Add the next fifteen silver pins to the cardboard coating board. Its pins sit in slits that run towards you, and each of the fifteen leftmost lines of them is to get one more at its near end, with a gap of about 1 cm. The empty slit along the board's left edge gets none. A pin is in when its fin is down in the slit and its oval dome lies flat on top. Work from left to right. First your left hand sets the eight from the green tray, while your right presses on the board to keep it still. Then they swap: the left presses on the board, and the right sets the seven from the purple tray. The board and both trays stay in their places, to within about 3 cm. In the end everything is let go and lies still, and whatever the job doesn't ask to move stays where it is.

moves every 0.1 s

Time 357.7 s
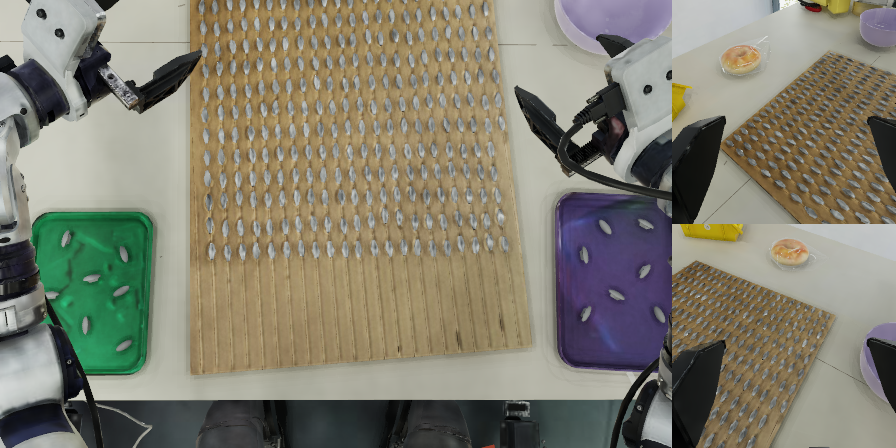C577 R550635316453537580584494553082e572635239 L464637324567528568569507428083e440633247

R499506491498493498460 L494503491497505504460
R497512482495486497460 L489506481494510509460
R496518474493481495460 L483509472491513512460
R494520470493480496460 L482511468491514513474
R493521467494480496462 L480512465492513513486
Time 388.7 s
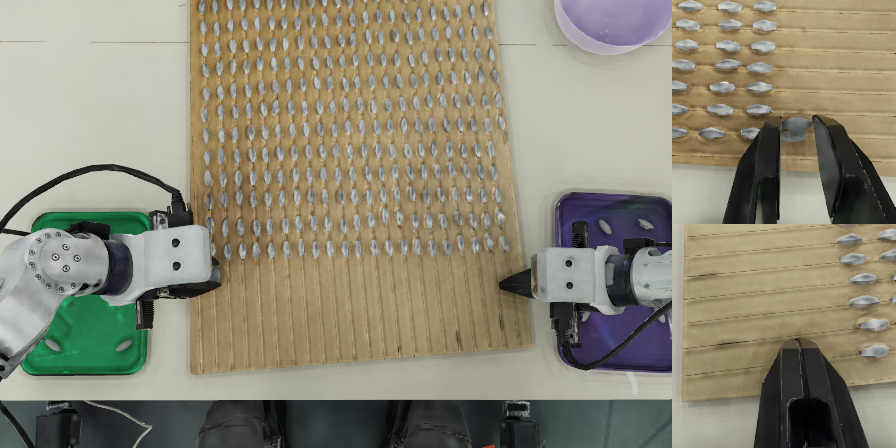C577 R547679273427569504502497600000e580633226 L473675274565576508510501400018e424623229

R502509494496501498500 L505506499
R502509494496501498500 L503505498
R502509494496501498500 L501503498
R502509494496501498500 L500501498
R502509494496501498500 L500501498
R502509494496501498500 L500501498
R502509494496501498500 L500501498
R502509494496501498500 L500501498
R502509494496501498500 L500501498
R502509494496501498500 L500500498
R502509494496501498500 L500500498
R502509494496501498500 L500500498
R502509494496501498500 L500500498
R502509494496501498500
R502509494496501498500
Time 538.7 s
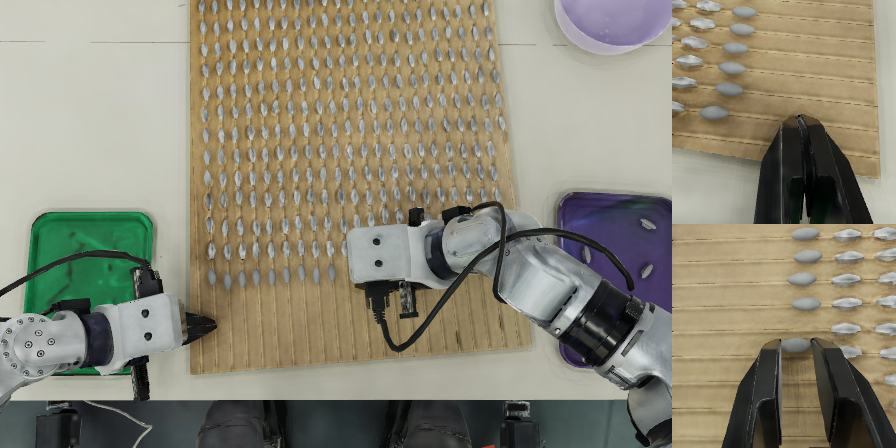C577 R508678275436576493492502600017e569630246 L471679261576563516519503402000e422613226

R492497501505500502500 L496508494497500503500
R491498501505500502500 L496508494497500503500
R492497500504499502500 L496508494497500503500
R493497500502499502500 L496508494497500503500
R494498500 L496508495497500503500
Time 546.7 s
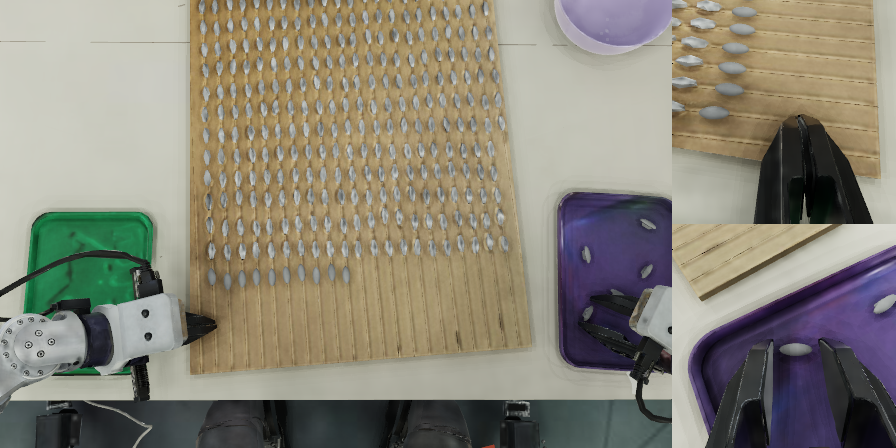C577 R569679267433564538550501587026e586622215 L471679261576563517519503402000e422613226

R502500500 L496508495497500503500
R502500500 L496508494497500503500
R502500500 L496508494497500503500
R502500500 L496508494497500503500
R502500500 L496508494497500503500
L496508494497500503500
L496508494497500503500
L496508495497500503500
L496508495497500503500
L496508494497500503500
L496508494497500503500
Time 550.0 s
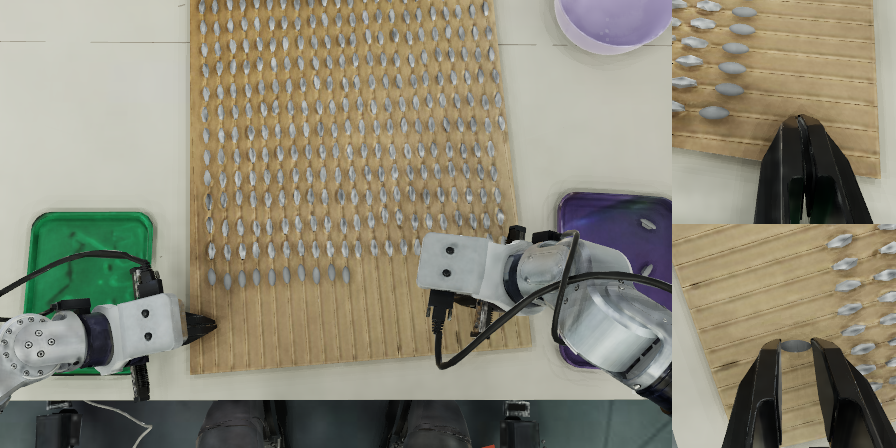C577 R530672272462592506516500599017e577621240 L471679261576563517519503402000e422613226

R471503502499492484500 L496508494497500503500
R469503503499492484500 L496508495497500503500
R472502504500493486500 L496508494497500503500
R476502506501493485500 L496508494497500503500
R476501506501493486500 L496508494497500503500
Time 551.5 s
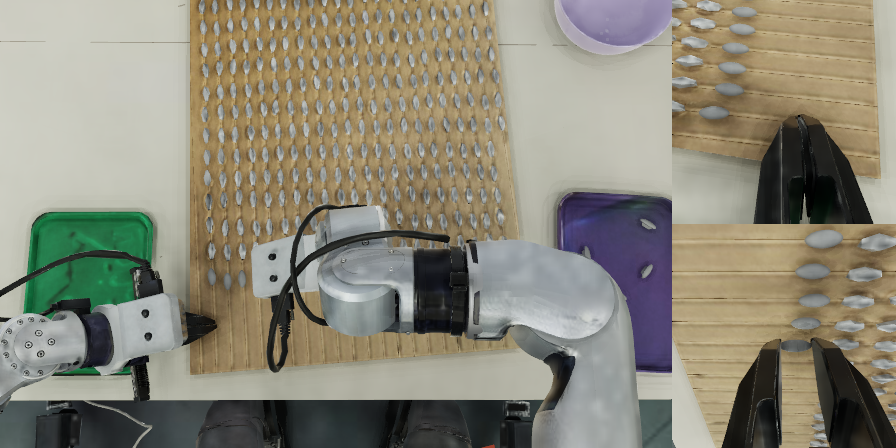C577 R507676274501600499490501600017e541618261 L471679261576563517519503402000e422613226

R500501505503498500500 L496508494497500503500
R499500501 L496508494497500503500
R496498502 L496508494497500503500
R496496503503498501500 L496508495497500503500
R496496503 L496508494497500503500
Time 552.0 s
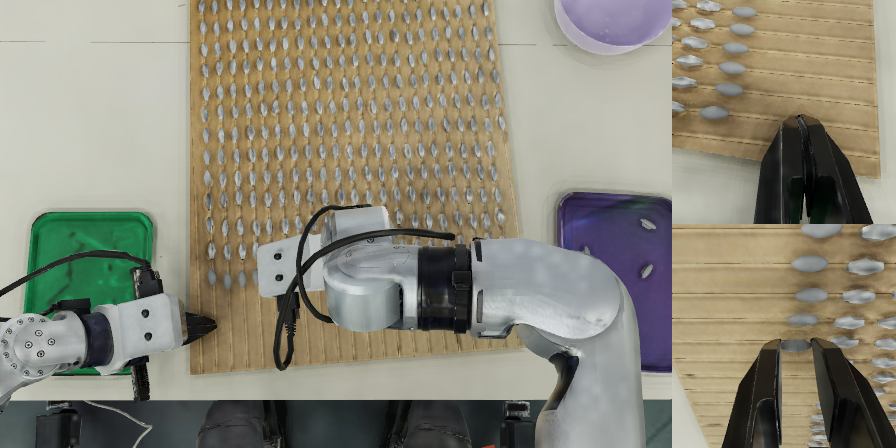C577 R508677275502600499490501600017e542617261 L471679261576563517519503402000e422613226

R496496503 L496508494497500503500
R495496502 L496508495497500503500
R495496502 L496508494497500503500
R495496501 L496508494497500503500
R495496501 L496508494497500503500
R495496502 L496508495497500503500
R495496502 L496508495497500503500
R495496502 L496508494497500503500
R495496502 L496508494497500503500
R497499502 L496508494497500503500
R498501502 L496508495497500503500
R500503502502497501500 L496508494497500503500
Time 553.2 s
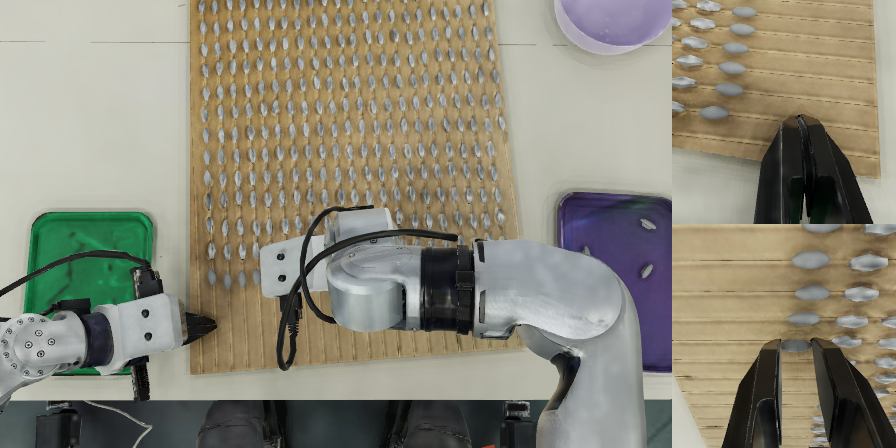C577 R509678275501600499491501600017e542618261 L471679261576563517519503402000e422613226

R499501502502497500500 L496508494497500503500
R498500502502497500500 L496508495497500503500
R497500503503498500500 L496508494497500503500
R498500504503498501500 L496508494497500503500
R498499504503498501500 L496508495497500503500
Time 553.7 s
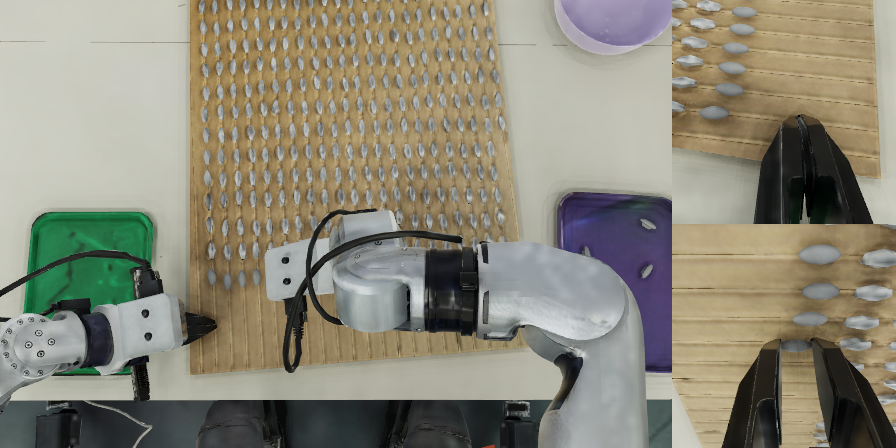C577 R509679274501600499490502599017e543618261 L471679261576563517519503402000e422613226

R498499504503498501500 L496508495497500503500
R499500504503498500500 L496508494497500503500
R499500504503498500500e498495501 L496508494497500503500
R499500504503499500500e498495501 L496508495497500503500
R499500503 L496508495497500503500
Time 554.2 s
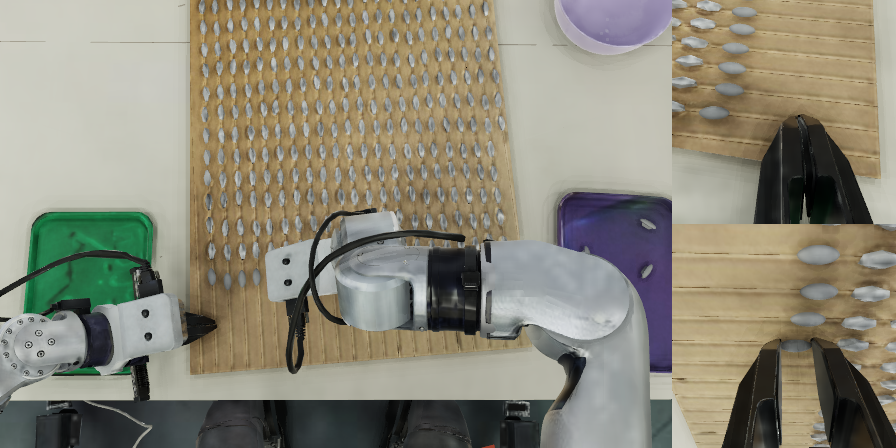C577 R509679274500600500488500599017e544617261 L471679261576563517519503402000e422613226

R499499503 L496508494497500503500
R499499503 L496508494497500503500
R499499503 L496508495497500503500
R499499503 L496508494497500503500
R499499503 L496508494497500503500
R499499503 L496508494497500503500
R499499503 L496508494497500503500
R499499503 L496508495497500503500
R499499503 L496508495497500503500
R499499503 L496508494497500503500
R499499504 L496508494497500503500
R499499505 L496508494497500503500
R499499506 L496508494497500503500
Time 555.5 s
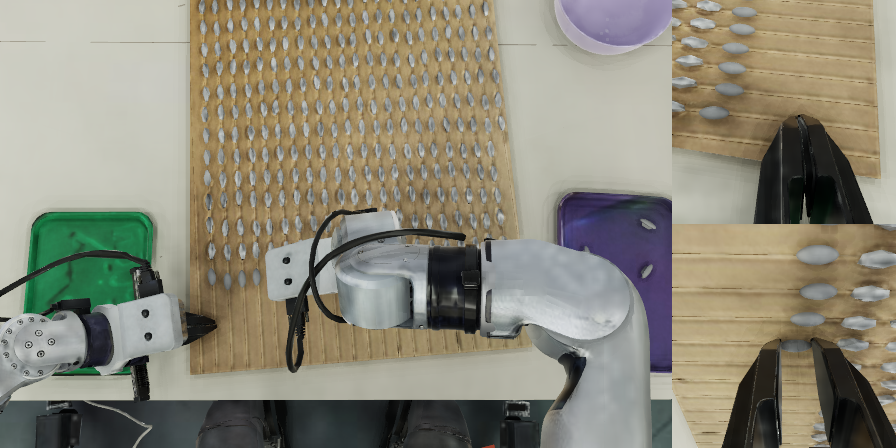C577 R509679274500600499489501599017e544617261 L471679261576563517519503402000e422613226

R499499506 L496508494497500503500
R499499506503499499500 L496508495497500503500
R499500506503499499500 L496508495497500503500
R499500505503499499500 L496508494497500503500
R499500505503499499500 L496508494497500503500
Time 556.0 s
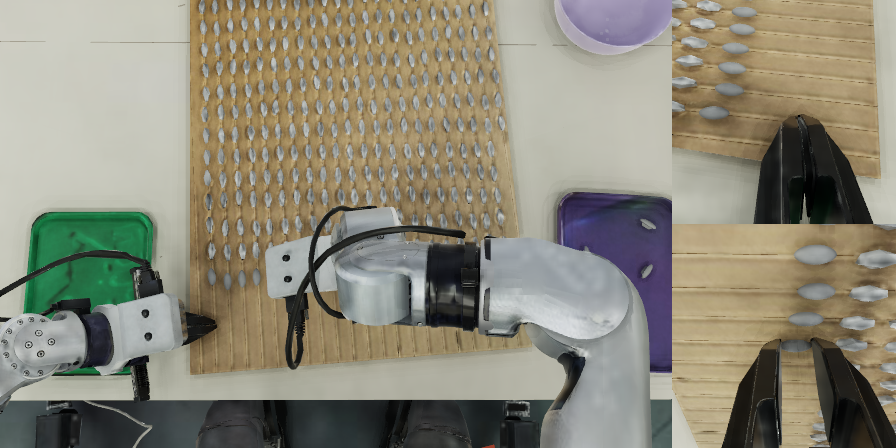C577 R509679275500600498489502599017e543617261 L471679261576563517519503402000e422613226

R499499505503499499500 L496508494497500503500
R499499505503498499500 L496508494497500503500
R499500505503499500500 L496508495497500503500
R499500505503499500500 L496508495497500503500
R499499505503499500500 L496508494497500503500
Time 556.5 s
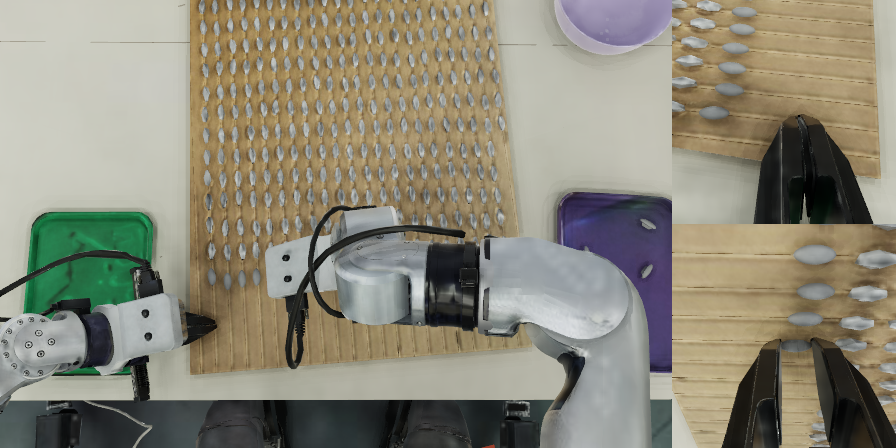C577 R509679275501600498489502599017e543617261 L471679261576563517519503402000e422613226

R499499505503499499500 L496508495497500503500
R499500505503499499500 L496508494497500503500
R499500505503499499500 L496508494497500503500
R499499505504499500500 L496508494497500503500
R499499505504499500500 L496508494497500503500
R499499505504499500514 L496508495497500503500
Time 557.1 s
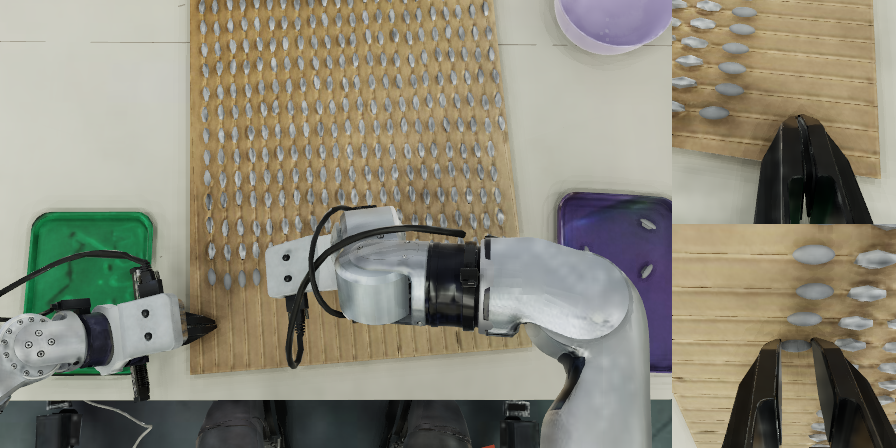C577 R509679275500600499489501599019e543617261 L471679261576563517519503402000e422613226

R498500505503499500509 L496508495497500503500
R498500504503499500505 L496508494497500503500
R499500504503499499500 L496508494497500503500
R499499503503499499500 L496508494497500503500
R499499503 L496508494497500503500
R498495503 L496508494497500503500
R498491504 L496508495497500503500
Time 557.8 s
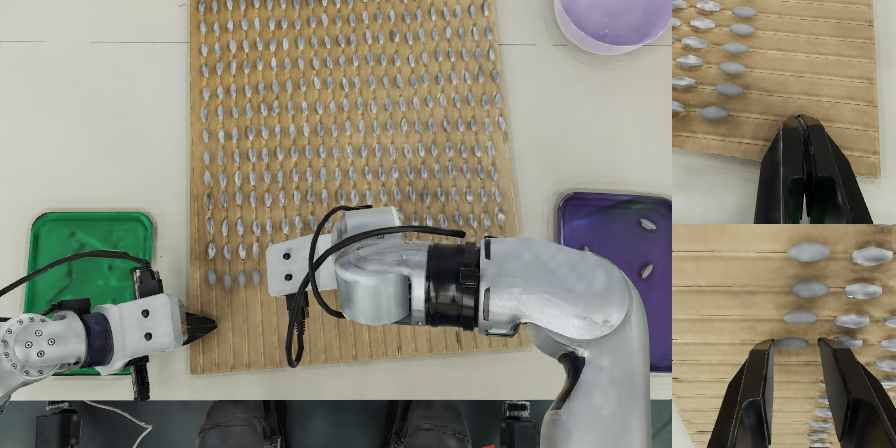C577 R510679276501600500490500599026e545617261 L471679261576563517519503402000e422613226

R509487503501504505500 L496508495497500503500
R519484503500508511500 L496508494497500503500
R528485502501511514500 L496508494497500503500
R526487501502509515500 L496508494497500503500
R515490501503505512500 L496508494497500503500
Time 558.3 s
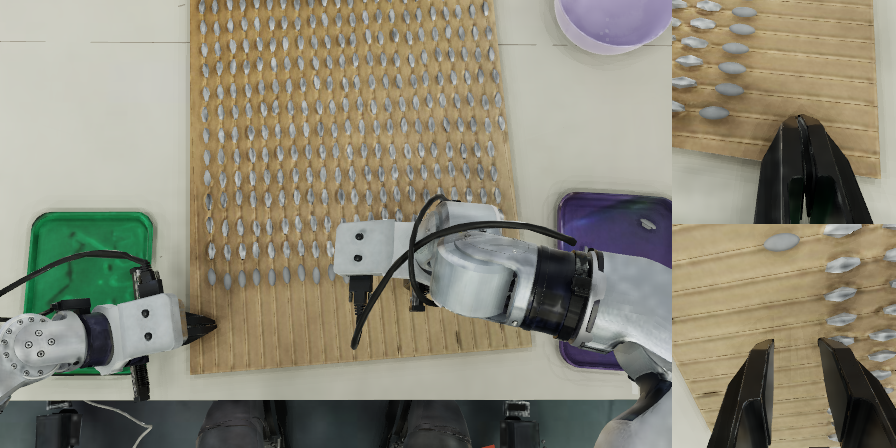C577 R524676276489599500508501600026e561616256 L471679261576563516519503402000e422613226

R516490503503504512500 L496508495497500503500
R521491504504505512500 L496508494497500503500
R525491505503506511500 L496508494497500503500
R522492505504505511500 L496508494497500503500
R524492505505505512500 L496508494497500503500
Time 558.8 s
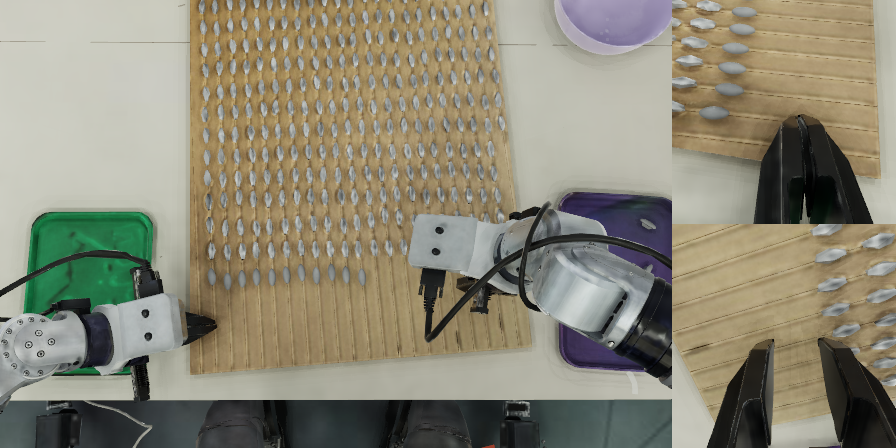C577 R537675276475597504520501598026e575614244 L471679261576563516519503402000e422613226

R528493506505506511500 L496508495497500503500
R527492507505506512500 L496508494497500503500
R528492508505506512500 L496508494497500503500
R530493508506507511500 L496508495497500503500
R530493509507507511500 L496508494497500503500
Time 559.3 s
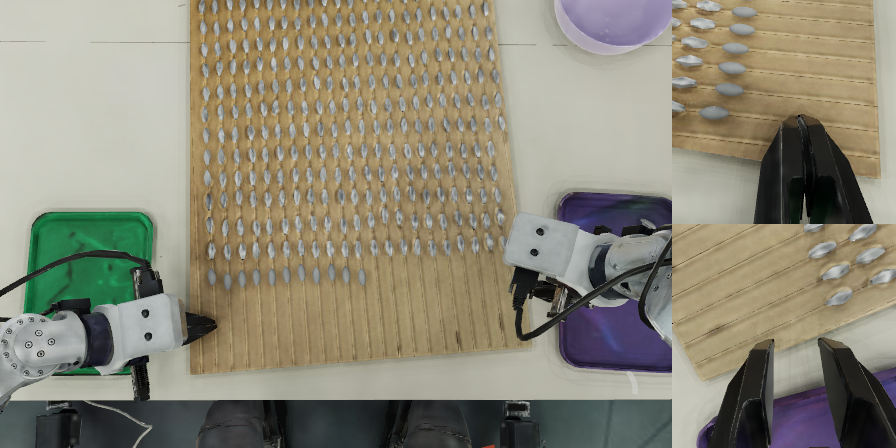C577 R553675276463592512533502594026e583610232 L471679261576563516519503402000e422613226

R532493509507508511500 L496508494497500503500
R532493509506508510500 L496508494497500503500
R533494509507508511500 L496508494497500503500
R535494508507509511500 L496508495497500503500
R532494508507508509500 L496508495497500503500
